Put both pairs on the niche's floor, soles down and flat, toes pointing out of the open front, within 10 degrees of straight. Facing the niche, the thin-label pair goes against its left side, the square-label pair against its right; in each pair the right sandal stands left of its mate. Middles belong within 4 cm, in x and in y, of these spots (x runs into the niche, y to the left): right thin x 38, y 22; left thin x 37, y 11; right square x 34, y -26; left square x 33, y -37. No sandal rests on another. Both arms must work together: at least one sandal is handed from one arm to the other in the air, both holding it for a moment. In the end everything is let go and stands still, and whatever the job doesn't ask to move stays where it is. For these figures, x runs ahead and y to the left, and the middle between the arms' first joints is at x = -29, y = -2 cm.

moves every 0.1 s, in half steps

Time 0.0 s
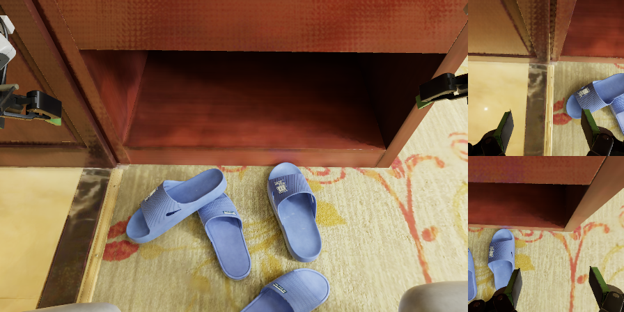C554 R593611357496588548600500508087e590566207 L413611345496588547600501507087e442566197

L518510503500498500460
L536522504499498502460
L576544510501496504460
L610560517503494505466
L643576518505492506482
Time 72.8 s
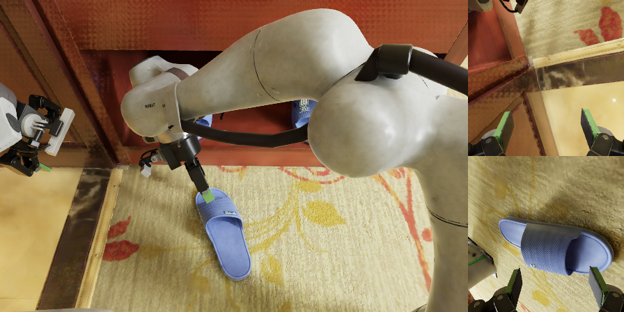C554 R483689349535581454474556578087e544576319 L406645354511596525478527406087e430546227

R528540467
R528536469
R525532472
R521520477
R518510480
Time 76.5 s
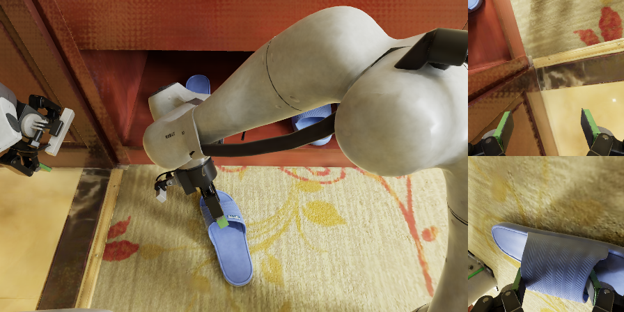C554 R491696337533583455477554581075e548568314 L406645354511596525478527406087e430546227

R484438489517544507490
R486444492515540506490
R487456496509526505490
R485468500505516506490
R482476503503508505490
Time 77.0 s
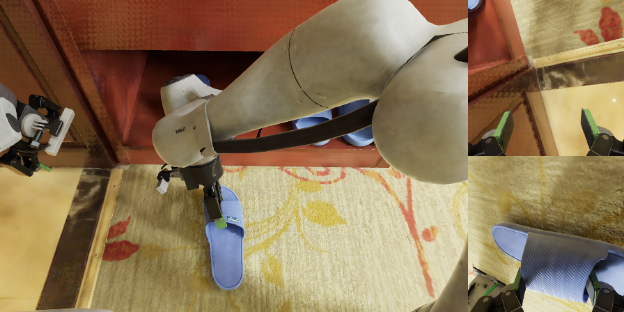C554 R492690335523587457494546589075e554559308 L406645354511596525478527406087e430546227

R480480505500506506490
R477480506500506506490
R477478506500506506490
R481478507
R486482506
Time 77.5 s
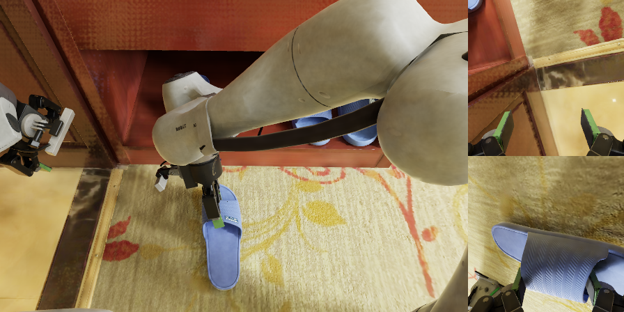C554 R490689335519588456495545589075e554558307 L406645354511596525478527406087e430546227

R490490505
R494496505
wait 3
R500504500
R500504500
R500504500
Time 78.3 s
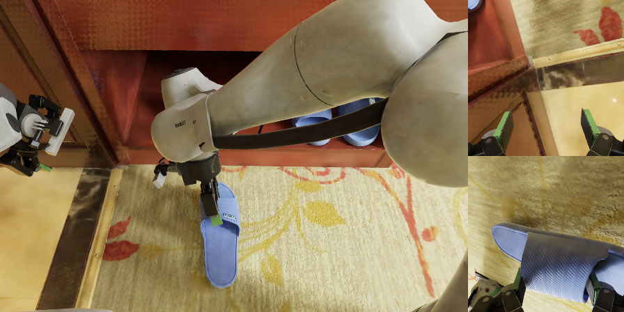C554 R489687336518588457495545589075e555558306 L406645354511596525478527406087e430546227

R500504500
R498504499
R498506501
R498504501
hold
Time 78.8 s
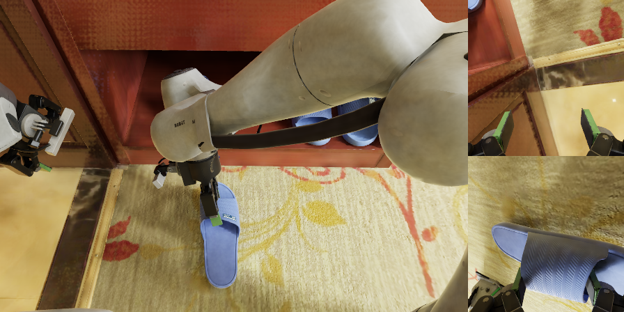C554 R489688336519588456495545589075e554558307 L406645354511596525478527406087e430546227

hold
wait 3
R502498499502508499490
R503496497504518499490
R506490495508540500490
R508486494514556502490
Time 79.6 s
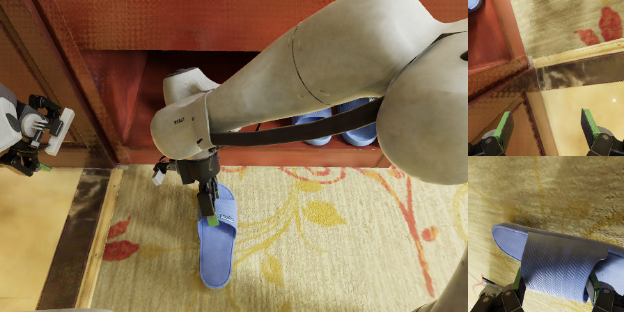C554 R487688335514588454505546589075e555558307 L406645354511596525478527406087e430546227

R515480498518572501490
R523472498521580498490
R525464501522586496490
R524460505522588496490
R517458513518588495490
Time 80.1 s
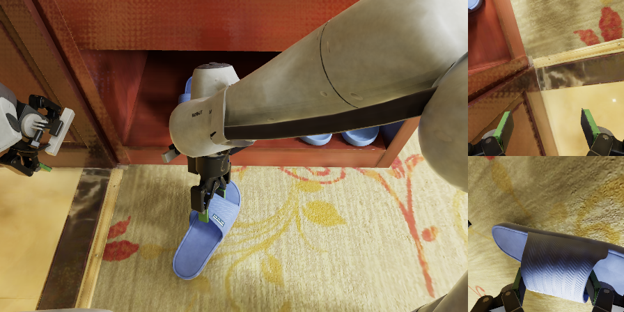C554 R486685337493591460549538578075e560552300 L406645354511596525478527406087e430546227

R515458521516590494490
R507458533514590496490
R503458540512590495490
R494456548509588496490
R489454553506588500490
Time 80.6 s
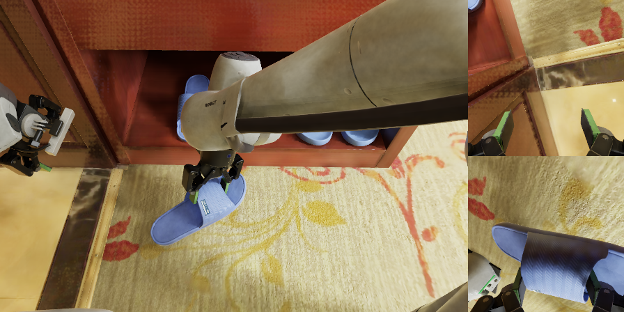C554 R482678344477593472585533541075e564548293 L406645354511596525478527406087e430546227

R483454560506588502490
R479452565503586503490
R474452567505586506490
R469448572504584507490
R459446576504584509490
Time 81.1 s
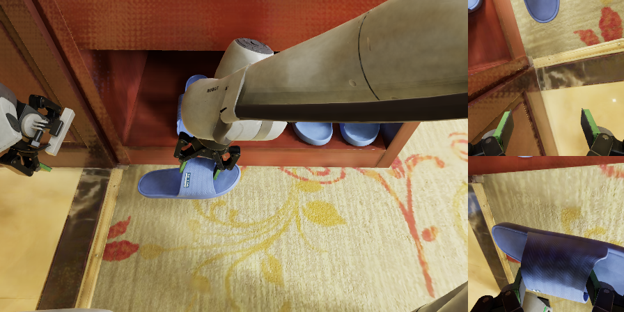C554 R477672356465593486594535497075e565547292 L406645354511596525478527406087e430546227

R454446578505582510490
R452448580505580512490
R449452581507576512490
R450460579507572512490
R448466581509570511490
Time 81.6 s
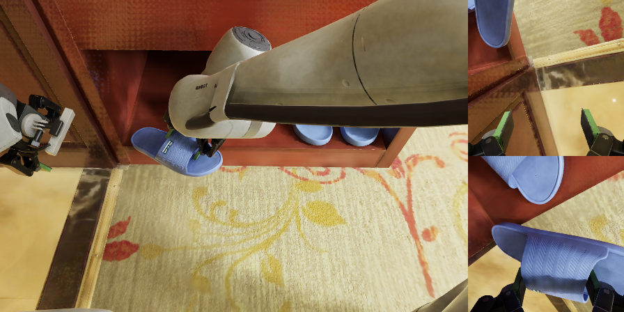C554 R467662370456590508575542449075e563547291 L406645354511596525478527406087e430546227

R450474579510564509490
R449478577510560509490
R450482571512554510490
R451482569512550508490
R451482567514548508490
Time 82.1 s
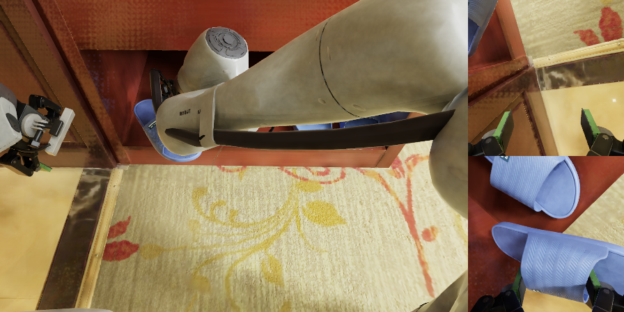C554 R459659381459587525552545428075e558550293 L406645354511596525478527406087e430546227

R450482565514548508490
R446484565516548509490
R444486565516548509490
R439492568516550509490
R438496571518550509490
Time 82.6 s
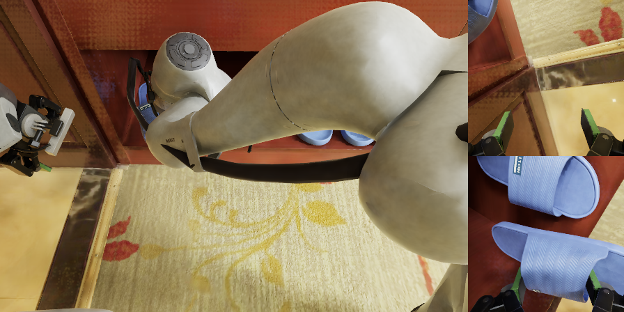C554 R451657391468585543521550416075e545556291 L406645354511596525478527406087e430546227

R438510578519548507490
R441522581517546505490
R451534584516538503490
R458542586514530502490
R470542581512522501490
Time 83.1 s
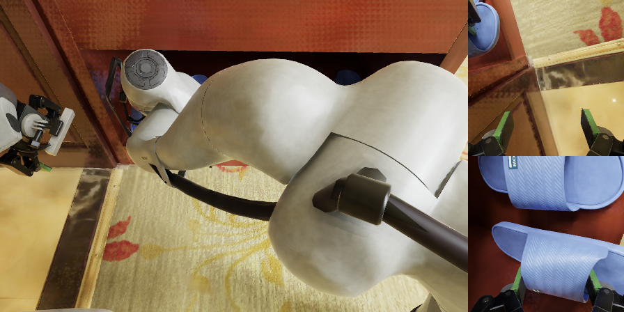C554 R443664402479581554497555417075e529568290 L406645354511596525478527406087e430546227

R480540577510516501490
R486534569508510502490
R490528564505506504490
R491524552505504504490
R491522539
